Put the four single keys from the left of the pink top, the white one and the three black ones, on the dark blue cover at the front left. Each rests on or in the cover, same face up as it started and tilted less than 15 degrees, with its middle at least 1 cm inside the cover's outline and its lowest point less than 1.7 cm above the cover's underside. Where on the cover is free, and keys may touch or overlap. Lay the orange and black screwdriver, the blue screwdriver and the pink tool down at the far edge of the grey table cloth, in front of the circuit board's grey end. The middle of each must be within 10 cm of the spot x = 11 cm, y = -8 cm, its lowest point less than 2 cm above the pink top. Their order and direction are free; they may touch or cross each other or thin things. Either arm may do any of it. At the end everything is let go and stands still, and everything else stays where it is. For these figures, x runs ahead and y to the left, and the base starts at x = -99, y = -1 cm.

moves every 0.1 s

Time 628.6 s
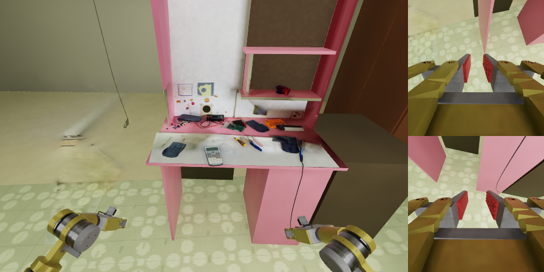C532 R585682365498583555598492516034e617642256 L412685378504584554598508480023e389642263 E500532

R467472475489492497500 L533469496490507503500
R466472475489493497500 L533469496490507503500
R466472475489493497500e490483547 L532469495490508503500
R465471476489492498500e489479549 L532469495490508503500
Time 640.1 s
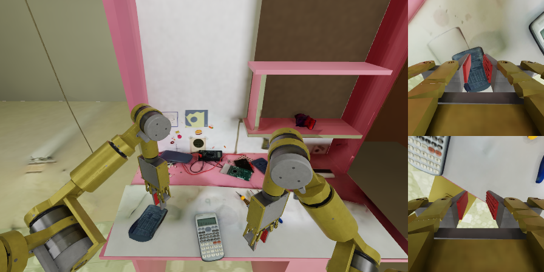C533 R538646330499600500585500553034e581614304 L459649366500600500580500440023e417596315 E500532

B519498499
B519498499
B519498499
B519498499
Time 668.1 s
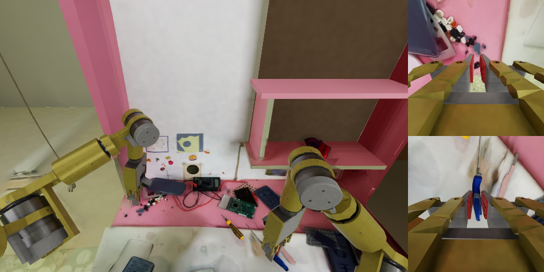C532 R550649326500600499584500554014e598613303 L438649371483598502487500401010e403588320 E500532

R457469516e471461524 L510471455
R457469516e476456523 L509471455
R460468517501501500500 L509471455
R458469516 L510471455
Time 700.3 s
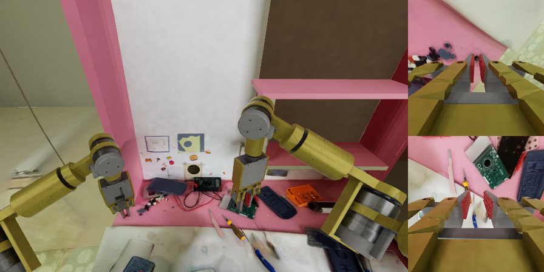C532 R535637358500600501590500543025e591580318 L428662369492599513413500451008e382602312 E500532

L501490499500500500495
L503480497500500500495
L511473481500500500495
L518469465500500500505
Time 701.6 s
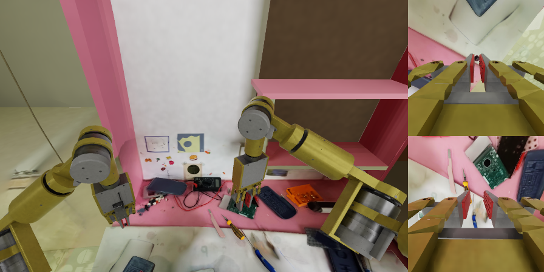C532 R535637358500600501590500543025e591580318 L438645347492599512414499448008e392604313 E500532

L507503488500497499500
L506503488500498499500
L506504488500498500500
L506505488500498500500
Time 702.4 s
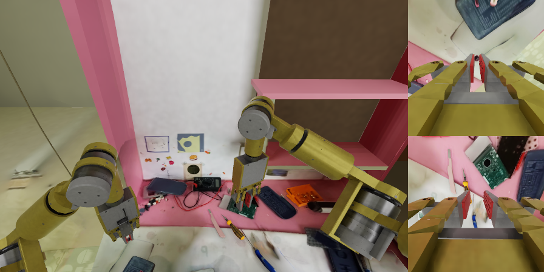C532 R535637358500600501590500543025e591580318 L443649337491599512419500441008e397611309 E500532

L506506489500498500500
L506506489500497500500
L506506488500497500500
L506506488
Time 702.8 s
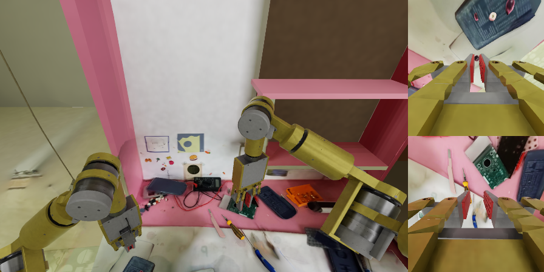C532 R535637358500600501590500543025e591580318 L445651332491599512421500438008e400614307 E500532

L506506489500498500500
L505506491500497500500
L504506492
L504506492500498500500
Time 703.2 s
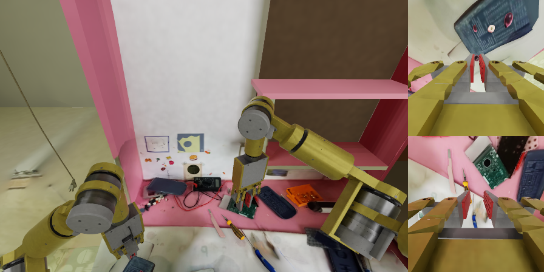C532 R535637358500600501590500543025e591580318 L447654328490599511424500435008e401617305 E500532

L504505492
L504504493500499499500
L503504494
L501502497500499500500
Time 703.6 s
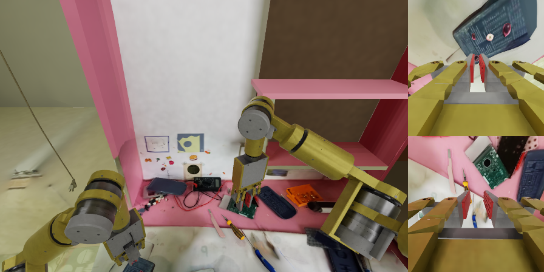C532 R535637358500600501590500543025e591580318 L448656325491599511425501434008e402619303 E500532

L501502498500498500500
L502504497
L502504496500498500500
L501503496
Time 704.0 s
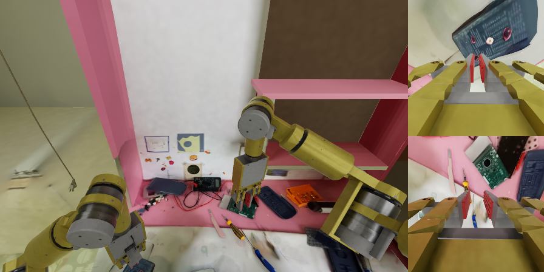C532 R535637358500600501590500543025e591580318 L449657324490599511427501432008e403620302 E500532

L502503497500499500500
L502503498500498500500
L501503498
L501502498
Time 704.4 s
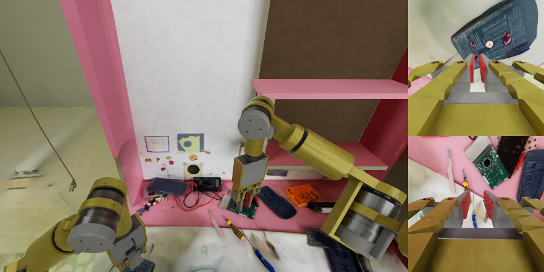C532 R535637358500600501590500543025e591580318 L449658323490599511428501431008e403621301 E500532

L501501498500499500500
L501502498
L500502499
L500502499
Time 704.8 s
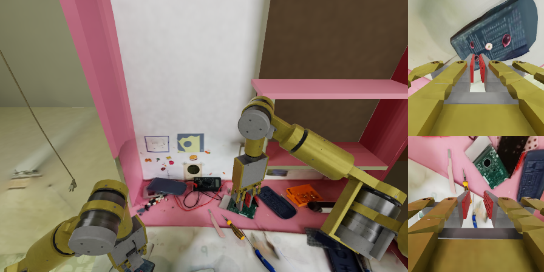C532 R535637358500600501590500543025e591580318 L449659322490599511429500430008e404621301 E500532

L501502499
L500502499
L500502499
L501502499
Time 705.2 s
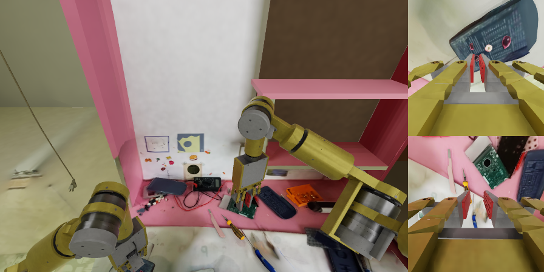C532 R535637358500600501590500543025e591580318 L450660322490599511428500430008e404622300 E500532

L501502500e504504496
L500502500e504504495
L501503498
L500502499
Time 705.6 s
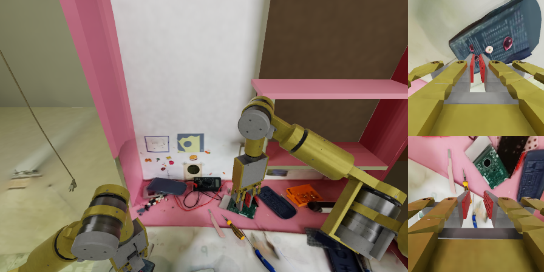C532 R535637358500600501590500543025e591580318 L450661322490599511429501430008e404623299 E500532

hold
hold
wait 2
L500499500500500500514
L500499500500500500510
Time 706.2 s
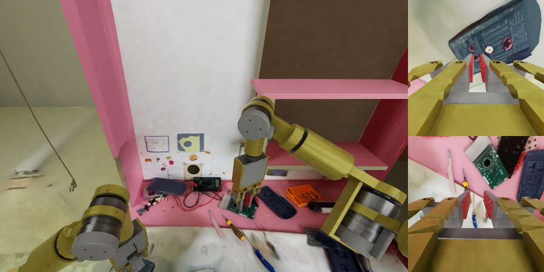C532 R535637358500600501590500543025e591580318 L450661322490599511429501430014e404623299 E500532

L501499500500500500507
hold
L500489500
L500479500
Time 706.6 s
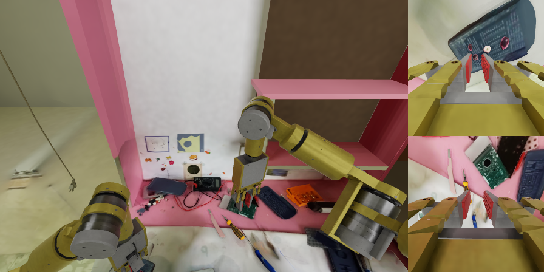C532 R535637358500600501590500543025e591580318 L450658321490599510429500430017e405622300 E500532

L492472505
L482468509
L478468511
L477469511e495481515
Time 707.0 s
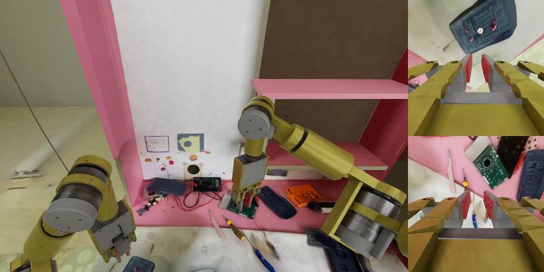C532 R535637358500600501590500543025e591580318 L442645325489599510429499430017e407618304 E500532

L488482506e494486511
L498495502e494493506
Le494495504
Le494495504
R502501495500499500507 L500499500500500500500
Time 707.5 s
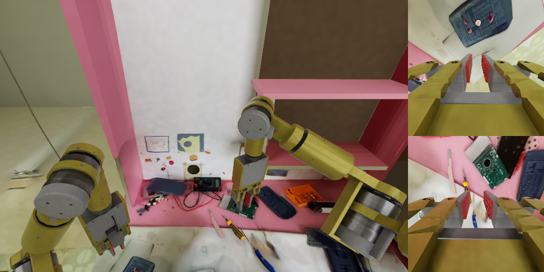C532 R535637358500600501590500543025e592580318 L439642326489599510429499429017e407615305 E500532

R504503489500499500507
R505504488500499500506
R505504488500498500500
R505504488
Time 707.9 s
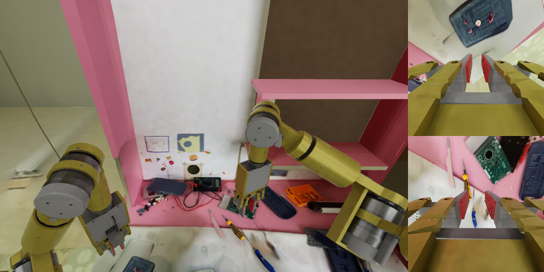C532 R537638353500600501590500544029e595584318 L439642326489599510429499429017e408615305 E500532

R504505488500498500500
R505505488
R505505488499499500500
R505505488499498500500e502515495
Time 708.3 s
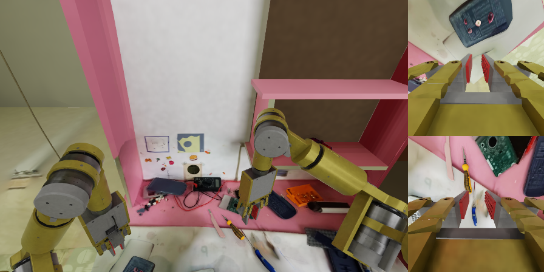C532 R540641347500600500589500546029e598589316 L439642326489599510429499429017e408615305 E500532

R505505488e501516494
R504506488500499500500
R504506489
R504506489500498500500
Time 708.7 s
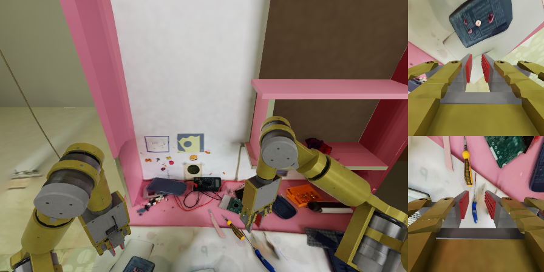C532 R541643342500600500587500548029e599594314 L439642326489599510429499429017e408615305 E500532

R504506488
R505506488500499500500e501516493
R505506489500498500500e500517492
R503507489
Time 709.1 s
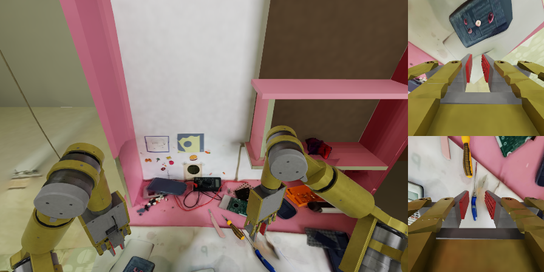C532 R543646337500600500586500550029e600600312 L439642326489599510429499429017e408615305 E500532

R504507489500498501500
R504507489
R504507490
R503504494e496511494
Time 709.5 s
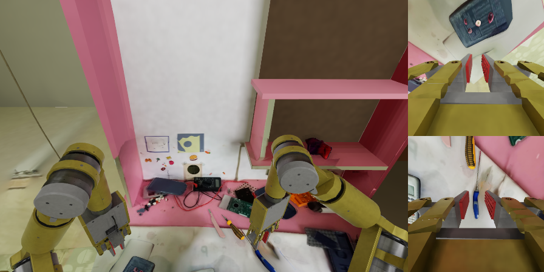C532 R545649333500600500586500552029e602604310 L439642326489599510429499429017e408615305 E500532

R502504495500499499500e494511493
R501506493500498500500
R502506493
R503505494
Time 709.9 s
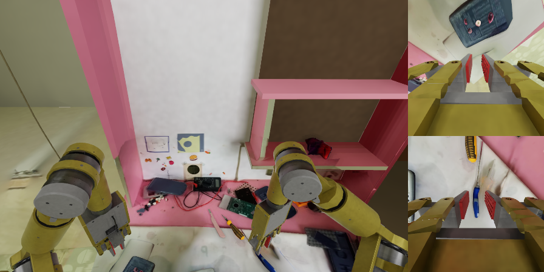C532 R545651330500600501585500553029e601608307 L439642326489599510429499429017e408615305 E500532

R502504495500499500500
R502504495e496509493
R502504496e494510493
R500503496499499500500
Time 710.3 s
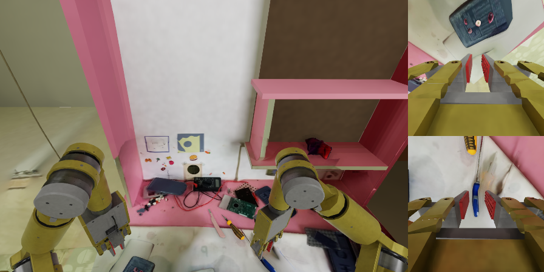C532 R547653329500600501584499554029e601611305 L439642326489599510429499429017e408615305 E500532

R501502497
R501503498
R501503498
R501503498e496507494
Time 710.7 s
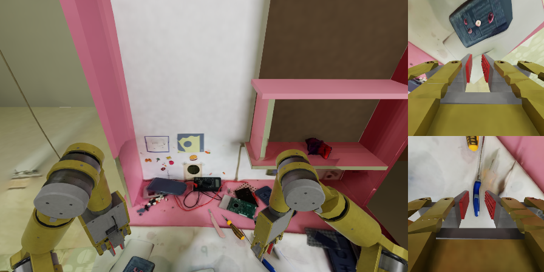C532 R547654328500600500584500555029e601613304 L439642326489599510429499429017e408615305 E500532

R500503499e495507494
R499502498
R500502498
R500502499
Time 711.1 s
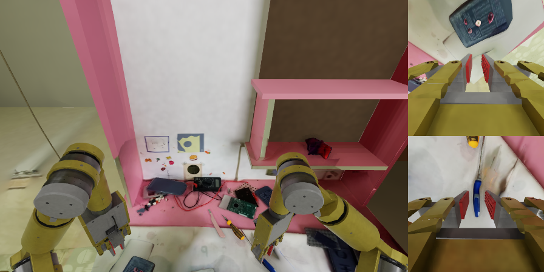C532 R547656327500600500584500554029e600615303 L439642326489599510429499429017e408615305 E500532

R501501499
R501501499
R500502499
R500502499
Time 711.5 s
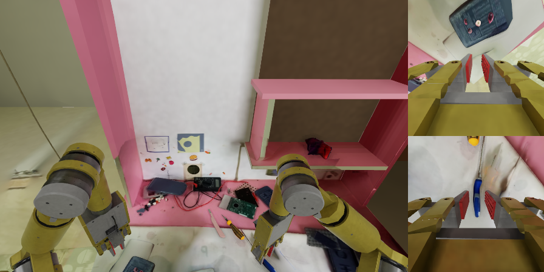C532 R547656327500600500584500554029e600615302 L439642326489599510429499429017e408615305 E500532

R500502499e496505495
R500502499e496506495
R499502499
R501501499
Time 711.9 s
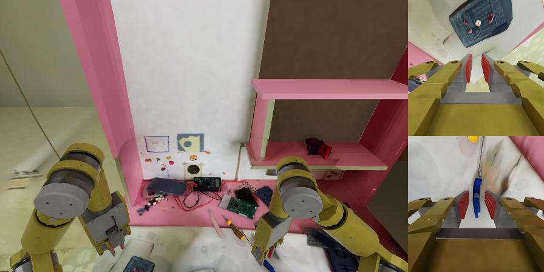C532 R547658326500600500584500555029e600617301 L439642326489599510429499429017e408615305 E500532

R501501499
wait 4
R500500500
R500501500
R500502500
R501502500
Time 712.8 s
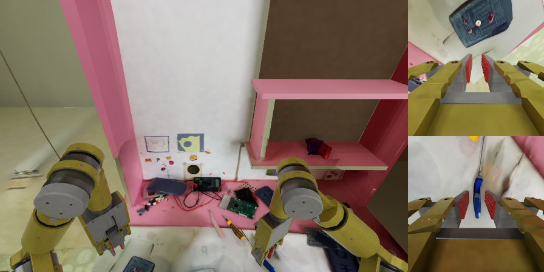C532 R547658326500600500584500554029e600617301 L439642326489599510429499429017e408615305 E500532

R501502500
R500502500
Re497504496
R500502500e496505496
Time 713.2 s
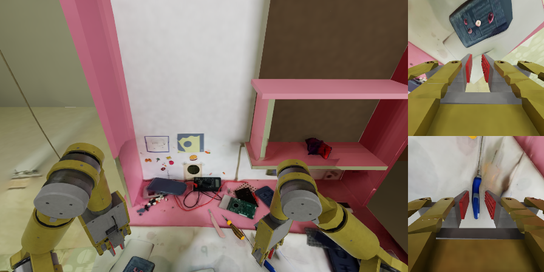C532 R548659326500600500584500555029e600618300 L439642326489599510429499429017e408615305 E500532

R499502499
R500502500
R500502500
R500502500
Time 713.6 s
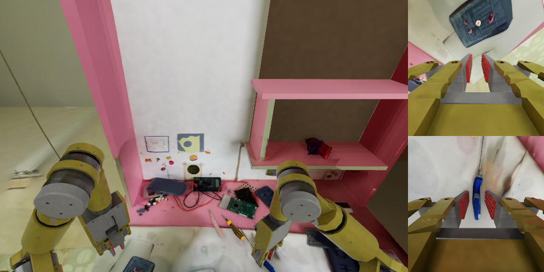C532 R547660326500600500584500555029e599619299 L439642326489599510429499429017e408615305 E500532

R500502500
R500502500
R500502500
hold
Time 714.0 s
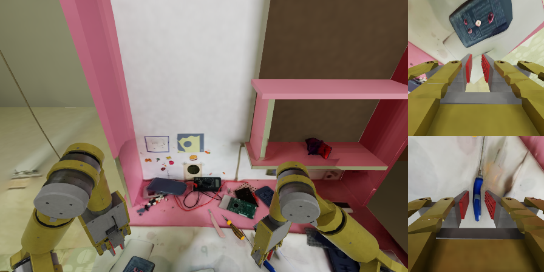C532 R547661326500600500584500555029e599619299 L439642326489599510429499429017e408615305 E500532

Re497503496
Re497503497
hold
hold
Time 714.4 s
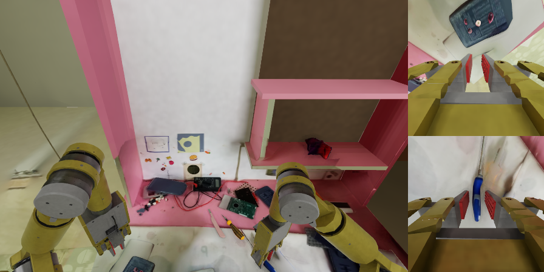C532 R547661326500600500584500555029e599620298 L439642326489599510429499429017e408615305 E500532

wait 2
R500500500500501500495
R500501500500501500495
R500500500500500500495
R500500500500500500490
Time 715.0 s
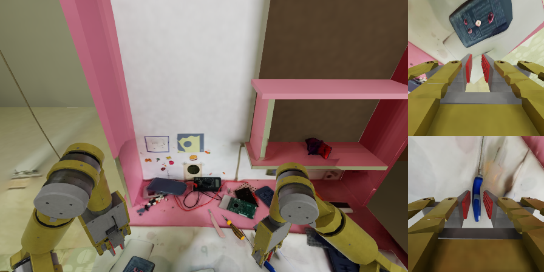C532 R548661326500600500584500554022e599620298 L439642326489599510429499429017e408615305 E500532

R500500500500500500495
R500500500500500500490
R498490501500500500493
R497479501500500500495
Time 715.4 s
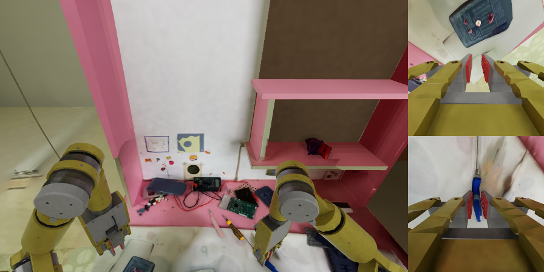C532 R547659326500600500584500554014e596618299 L439642326489599510429499429017e408615305 E500532

R479472509501503501493
R462469516501505501495
R456468518500505500495
R455469518500505500505e470454522
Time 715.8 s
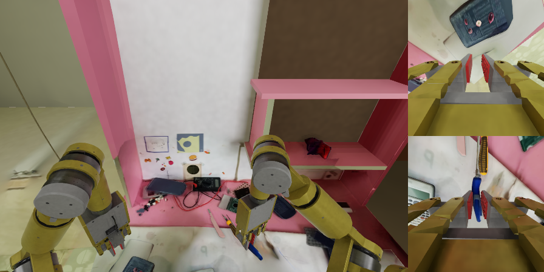C532 R532646332500600500588500548014e584608305 L439642326489599510429499429017e408615305 E500532

R475482510e488470515
R497494504
hold
hold
R495502502
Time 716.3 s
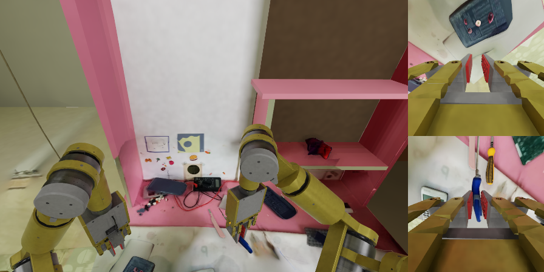C532 R528643334500600500588500547014e581601309 L439642326489599510429499429017e408615305 E500532

R489504504500501500500
R488504505
R488504505e502487507
R489504505500501500500e503486508
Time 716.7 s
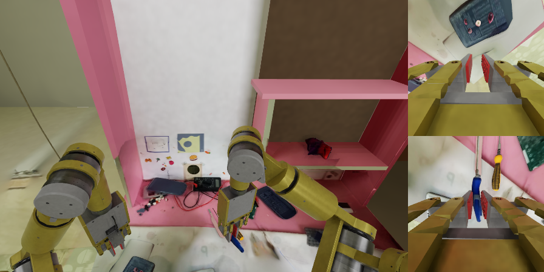C532 R522645336499600500589501546014e580598310 L439642326489599510429499429017e408615305 E500532

R492505506
R490506505
R489506504500501500500
R489506504
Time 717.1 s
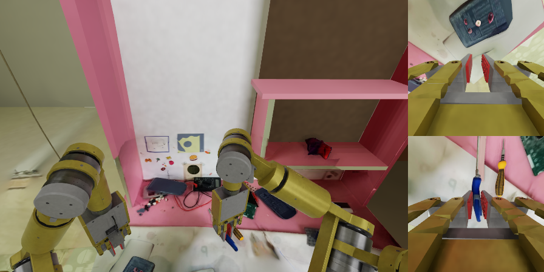C532 R518648339500600500590500544014e578596311 L439642326489599510429499429017e408615305 E500532

R489506505e496491503
R490507504500501500500e497491503
R491507504
R491507504
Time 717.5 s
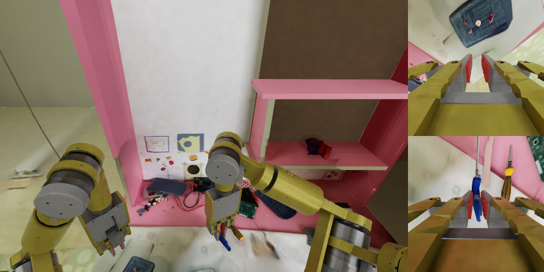C532 R514652341500600500590500543014e576594311 L439642326489599510429499429017e408615305 E500532

R491506504500501500500
R493505503
R493505502
R496503501
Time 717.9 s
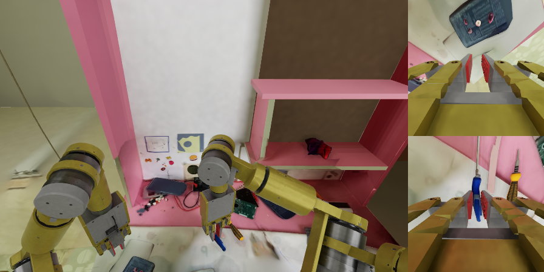C532 R511654342500600500591500542014e574593310 L439642326489599510429499429017e408615305 E500532

R497503501
R496504502
R496504502
R497504501
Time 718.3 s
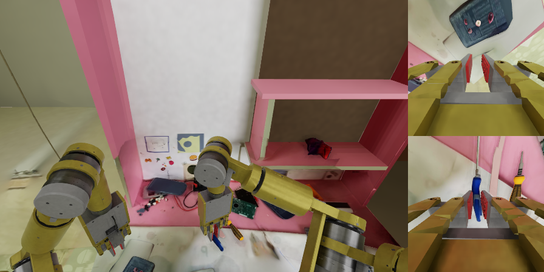C532 R509656343500600500591500542014e573593310 L439642326489599510429499429017e408615305 E500532

R497504501
R497503501
R497502501
R497502501
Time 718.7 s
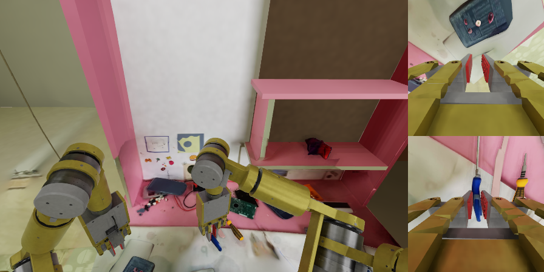C532 R508657343500600500591500542014e572593310 L439642326489599510429499429017e408615305 E500532

R498502501
R499502501
R499502501
R499502500
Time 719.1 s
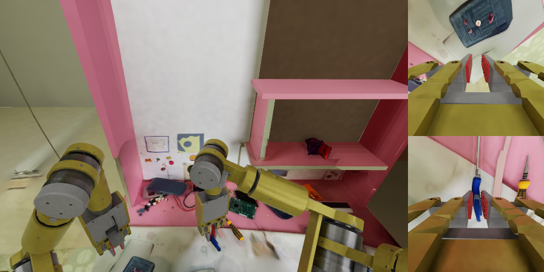C532 R507658344500600500591500542014e571593310 L439642326489599510429499429017e408615305 E500532

R499502500
R499502500
R500502500
R500502500
